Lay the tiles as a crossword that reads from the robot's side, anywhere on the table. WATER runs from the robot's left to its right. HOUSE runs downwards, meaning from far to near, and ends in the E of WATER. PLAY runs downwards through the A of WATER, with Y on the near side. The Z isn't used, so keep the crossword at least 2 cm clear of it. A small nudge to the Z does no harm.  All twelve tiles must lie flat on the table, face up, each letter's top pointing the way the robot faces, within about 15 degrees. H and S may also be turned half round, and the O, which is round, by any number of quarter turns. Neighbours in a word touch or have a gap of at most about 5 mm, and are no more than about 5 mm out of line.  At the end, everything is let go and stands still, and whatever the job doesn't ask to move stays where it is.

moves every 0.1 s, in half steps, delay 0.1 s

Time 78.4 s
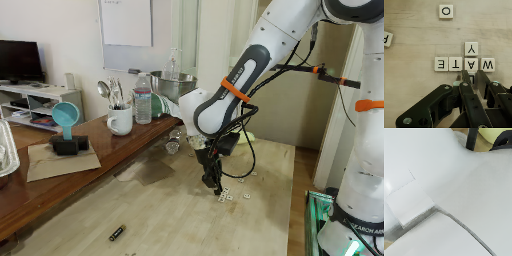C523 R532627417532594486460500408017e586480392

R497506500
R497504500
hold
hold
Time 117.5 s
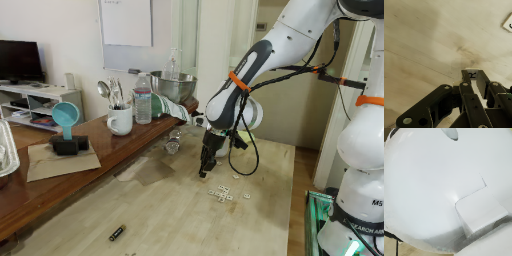C523 R519623436476597495514498401017e595477393

R572484475504440501490
R569484478504440501490
R565486480504440501490
R564486484504440501490
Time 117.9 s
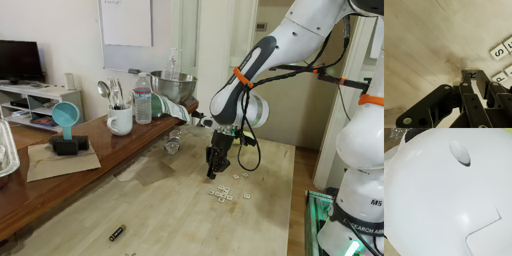C523 R527623433479597488542498409017e598475389

R563486488503442503490
R562488490503442503490
R559490493503440503490
R555494492503440500490
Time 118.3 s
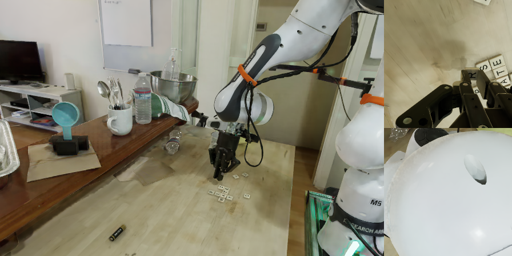C523 R533623431482597483566499425017e600474386

R553496493503438500490
R551498496503438500490
R547498498503442500490
R538498501503456500490
